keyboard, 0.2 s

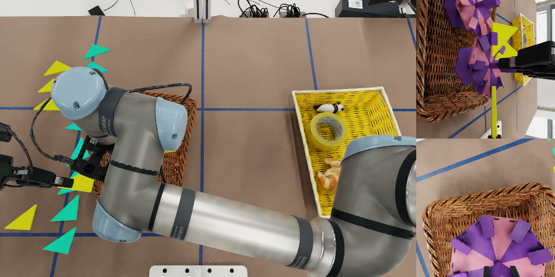R -185 652 198, 0 100 0, -94 0 34, 27. L -320 616 120, 86 51 -8, 51 -86 -4, 5. Camera 812, 1 94 35, 100 -1 0

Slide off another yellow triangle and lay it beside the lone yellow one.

R> x27 L> a45 f22 s1 q3 j1 x5
